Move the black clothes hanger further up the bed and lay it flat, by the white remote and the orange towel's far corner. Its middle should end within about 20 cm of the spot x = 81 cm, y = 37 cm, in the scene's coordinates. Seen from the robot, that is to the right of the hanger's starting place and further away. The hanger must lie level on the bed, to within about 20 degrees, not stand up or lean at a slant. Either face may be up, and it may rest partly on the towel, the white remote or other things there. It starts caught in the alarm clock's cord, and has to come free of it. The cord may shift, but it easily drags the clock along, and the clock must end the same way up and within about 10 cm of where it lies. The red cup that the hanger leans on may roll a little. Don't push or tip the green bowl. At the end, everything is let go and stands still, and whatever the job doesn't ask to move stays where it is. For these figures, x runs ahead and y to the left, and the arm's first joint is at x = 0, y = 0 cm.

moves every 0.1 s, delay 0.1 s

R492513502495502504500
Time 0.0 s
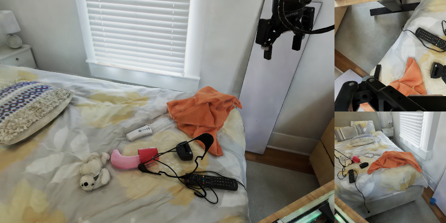C535 R581552384520598498407519469088e653490303

R484525505491504509500
R482529506489505510500
R479535508487506512492
R477537509485506513492
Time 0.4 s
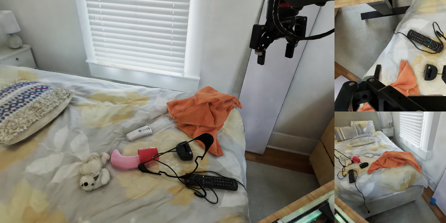C535 R577558385513599491405510471087e652489306

R479532508487505513494
R478533508486505513500
R477534508486505514500
R479530507488504513500
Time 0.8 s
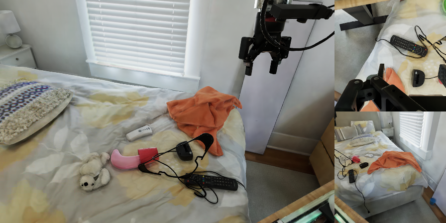C535 R571569387501597477403495476079e649487314

R478533508487505513493
R477534509486505514493
R479530508488505513494
R478533510487505513500
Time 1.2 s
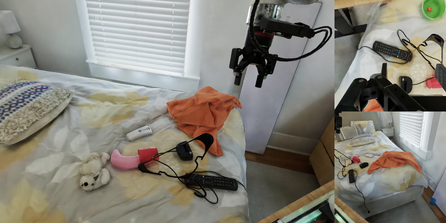C535 R564579389487593464403480483072e646486322

R477534510486506514500
R479530509488505513500
R478533510487505513493
R476534510486505514493
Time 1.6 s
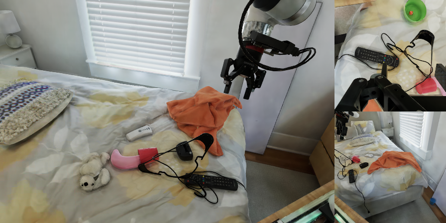C535 R558589390474585454406467492071e642486332

R478530509488505513495
R477533510487505513500
R474534510487506514500
R476528510488505513500
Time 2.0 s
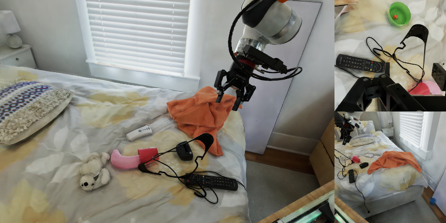C535 R551600391460572444412454504065e636488345

R474531511488506513492
R472532512487506514492
R474528511488505513494
R472531509487505514500
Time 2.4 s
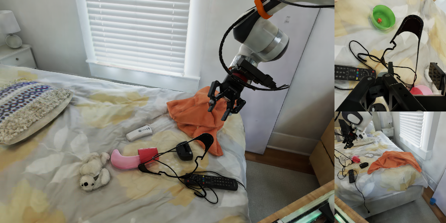C535 R546609392450561438417446514057e631492356

R471530506487505514500
R472526504487505514500
R474520498488504512493
R477513495490503511493
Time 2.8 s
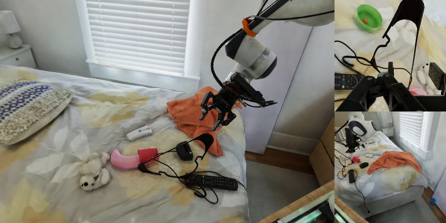C535 R539619392440547435425439525055e625498368

R479507494492503510500
R482503495493502508500
R485500496494502507500
R488499498495502507500
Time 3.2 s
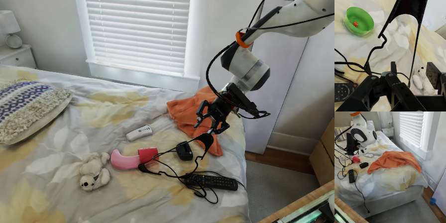C535 R534624389435538434430437532049e622504375

R489498498496502506500
R490498498496501506500
R491498498496501506500
R491498499496501506500
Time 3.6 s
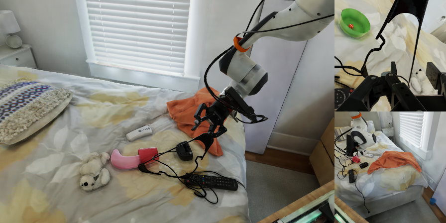C535 R532626387433534434432435535049e621506377

R493497501496501505500
R494495502497501504500
R495494503498501504500
R496493503498501504500
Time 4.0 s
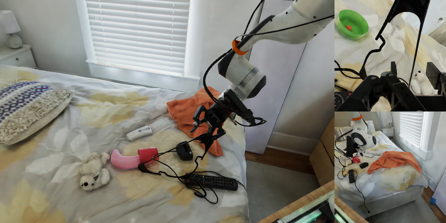C535 R530627386433532433433435536049e620507378

R496493503498501503500
R497493503498501503500
R497494503
R498497502
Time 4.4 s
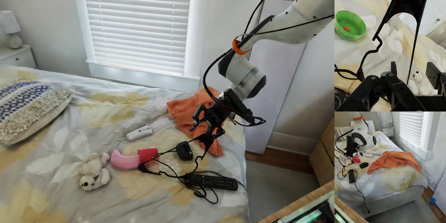C535 R530626386432530434435434537049e620507379

hold
hold
hold
hold
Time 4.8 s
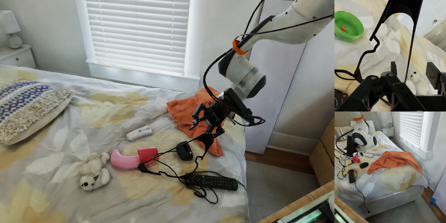C535 R529625387431529434436434538049e621508379

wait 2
R490501490
R478502480
R477503478
R475508474501499498494
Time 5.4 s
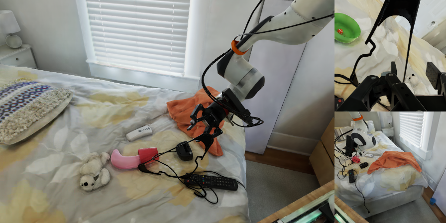C535 R525624383430526433437433539049e619508379

R474512474502500497494
R477513477502500497495
R480514480502500497500
R485513486502500498500
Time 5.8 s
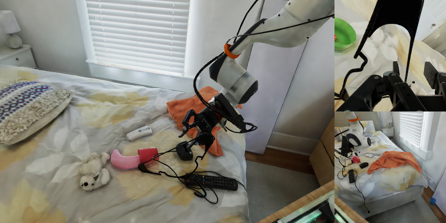C535 R518625376431526432436434539043e616509378

R489512491503501498500
R493510496503501498460
R496509499503501498460
R498508500503501498461
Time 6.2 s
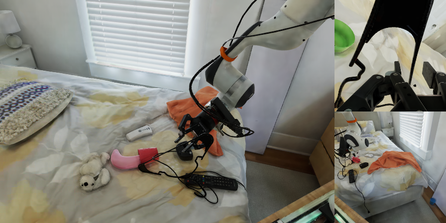C535 R515627373431526432437434539034e614510378

R499508501503501497471
R499507501503500497482
R499507500502500497492
R499506500502500498493
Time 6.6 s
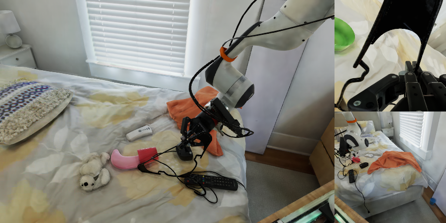C535 R515627373431527433436433539006e614510378

R500504500501500498493
R500503501501500498493
R501503502
R501503502
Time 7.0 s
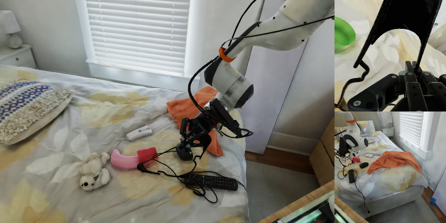C535 R515628373431527433436433538006e614509378

R501503502
R502503502
R504501501
R506499499
R514489495499500496493
R522479491498500495493
R533467485497500492493
R541456480496500491493
R549447476495499490493
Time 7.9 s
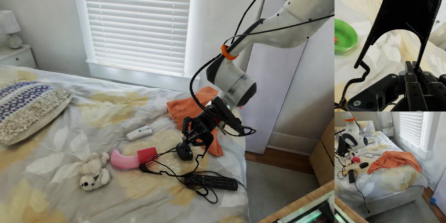C535 R517625372432530433434437540006e616506374

R554441473495498489493
R551436478500496491493
R546432484506494493493
R537432491512492495493
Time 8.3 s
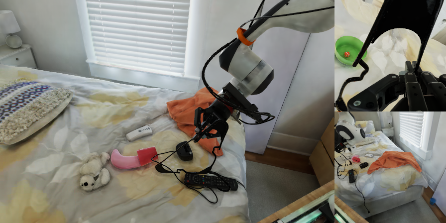C535 R527612368435535432428443539006e624495361

R530433496516491497493
R524451495512493498493
R520470492506496498493
R518487489501497498493
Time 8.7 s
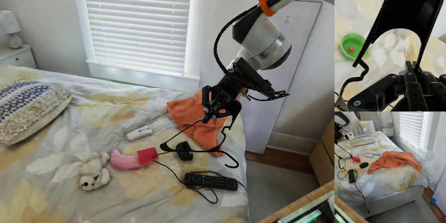C535 R531595370440547435425439526006e633488345

R516497488498497498493
R514499489497497498493
R512498491497497498493
R510497494498498499493
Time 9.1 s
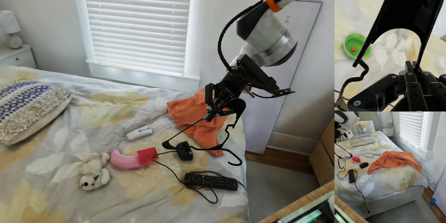C535 R534594368441548435424440524006e635487341

R507496497
R504496499
R502497499
R500498499
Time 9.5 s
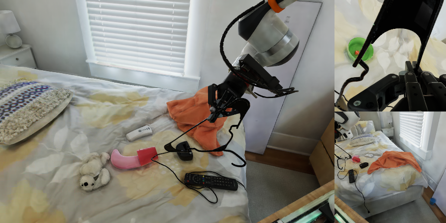C535 R536593367443547433423441524006e635487341

hold
hold
hold
hold
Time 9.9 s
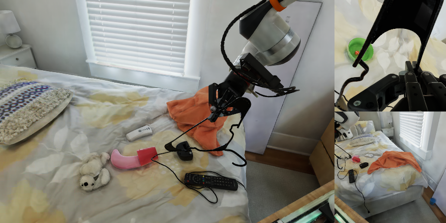C535 R536593367443547433423441524006e636487340

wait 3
R496507508508500501493
R492514515516500502493
R488519522524499503493
R486522525527498504493
R484523527529496503493
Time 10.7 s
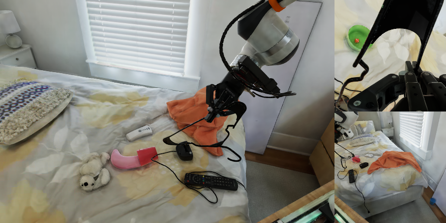C535 R533597372441557442424436514006e635487339

R484524529530496503493
R482526533530495502493
R481527535529495502493
R480530538528494501493
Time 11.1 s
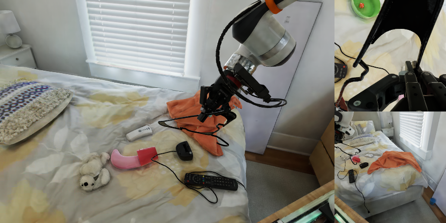C535 R530603380441569457425434496006e634487338

R477532540527493500493
R480527532520494500493
R478528533519494499493
R478529537519493499493
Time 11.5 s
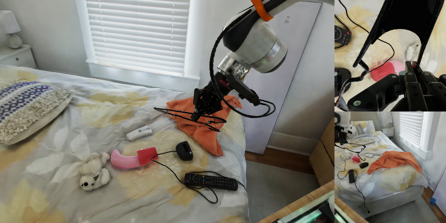C535 R526609389443578473425438478006e631488342

R478528535518494499493
R477530537518493499493
R476532539518493498493
R476532540518492497494
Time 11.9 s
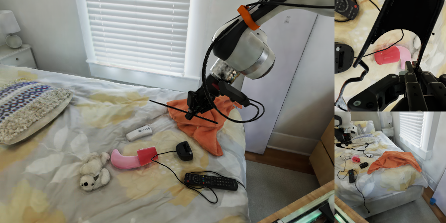C535 R522615399445583485425444465006e626491349

R475534542518492497493
R475535544517492497493
R475536545517492497493
R480531536514493498493
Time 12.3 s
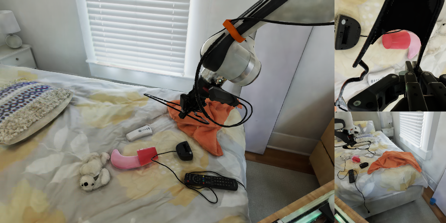C535 R517622410449586496426453452006e619495357

R480531536513493498493
R480532538513492497493
R479534543515492496493
R481530536512493497493
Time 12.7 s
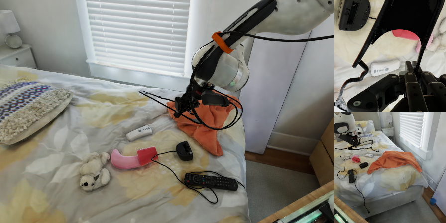C535 R513629421451587504428462442006e613502365

R481532536512493497493
R480533538512492497493
R479536543514491496493
R482532535512492496493
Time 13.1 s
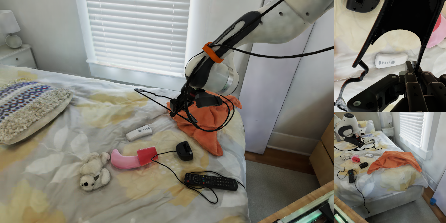C535 R510634429453588509430469436006e608507369

R482534536511492496493
R481535537512491496493
R480537542513490496493
R482533535511491497493
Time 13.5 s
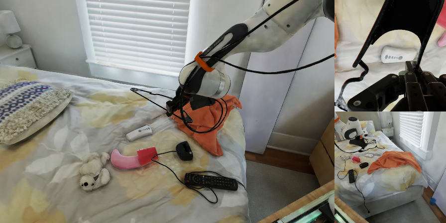C535 R506640439455588514433476430006e602514373

R482536536511491497493
R481538537511490496493
R480540540512489496493
R483536533510490496493
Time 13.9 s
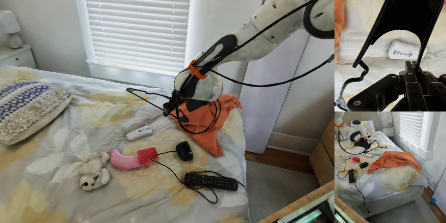C535 R503647448456588517437483425006e598523378

R483539532510490496493
R483542532510489496493
R482545534510488496493
R484540528509489496493
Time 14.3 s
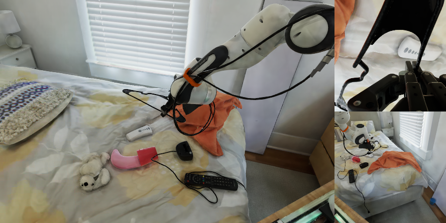C535 R500655457456588520441490420006e594533382

R485545524508489496493
R486550521508488496493
R487555520508487496493
R489548516507489496493
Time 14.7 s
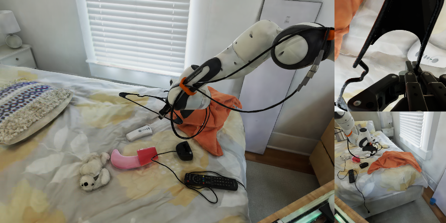C535 R497664463457587523447496415006e591544385

R492549512505491497493
R493550507504493498493
R494546504503494498493
R494543502503495498493
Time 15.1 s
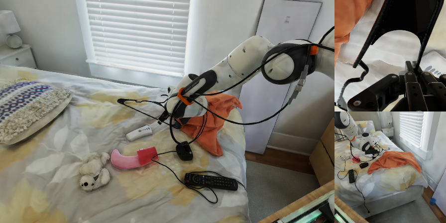C535 R496675466457587523451499413006e590555387

R494534501503495499493
R494527500503495499493
R494520499503495499493
R494516499503495499493
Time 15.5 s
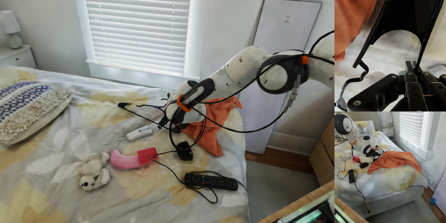C535 R496683467457587523451499413006e589563388

R495513498502495499521
R496512497502495498521
R497512497502495498520
R497513496502495498510
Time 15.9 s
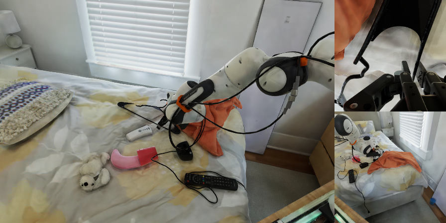C535 R495683468457587524451500413022e589564388

R501501494502496498500
R505488492501496498500
R510468489501497499513
R516451485501497498513
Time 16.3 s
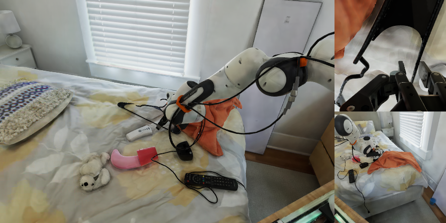C535 R495682468457587524452500412029e589562388

R522437482501497498529
R526429478500497497520
R525448478500497497518
R523471479500497497508
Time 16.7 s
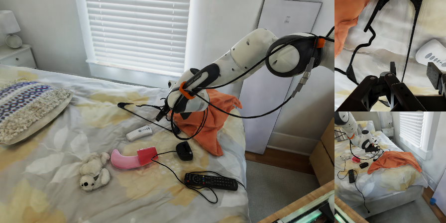C535 R497661468455586525452501412060e592547387

R519492481499497496500
R515504484499497497500
R512507488500498497500
R509505490501498498500
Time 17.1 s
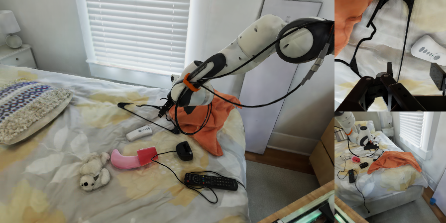C535 R500659465456587524453500412059e594539386

R506502494
R503499497
R501497499
R499497500
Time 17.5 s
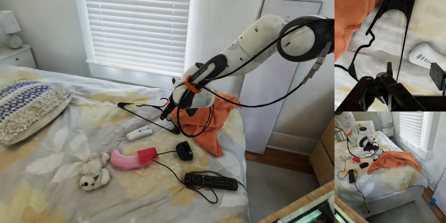C535 R502660463457587523454502411059e594538386

hold
hold
R499501501
R499502501
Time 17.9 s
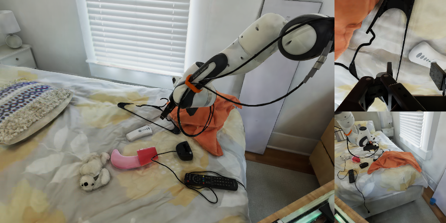C535 R502659463457587524455502411059e595537385

R499502501
R499502501
R499502501
R499502501
R500502501
R500502502
R500502502
R500502502
R499502501
hold
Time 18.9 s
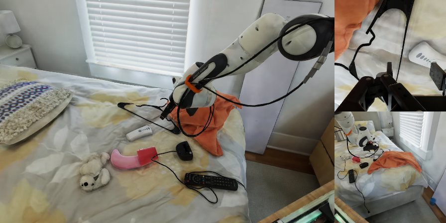C535 R502659463457587524454502411059e594538385

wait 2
R499500502
R499499502
R499499502
hold
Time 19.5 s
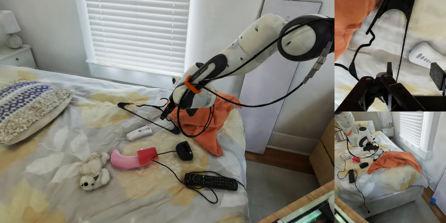C535 R502659463457587524454502411059e594538385

hold
hold
hold
hold
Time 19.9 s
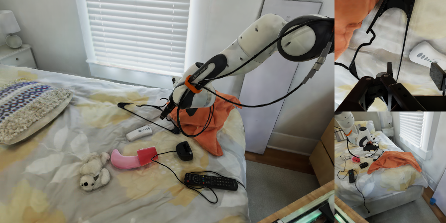C535 R502659463457587524454502411059e594538385

hold
hold
hold
hold
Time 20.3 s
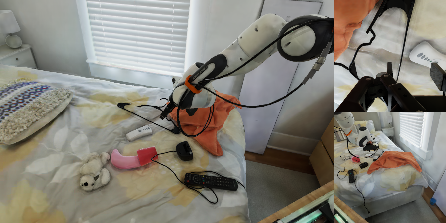C535 R501659463457587524454502411059e594538385

done
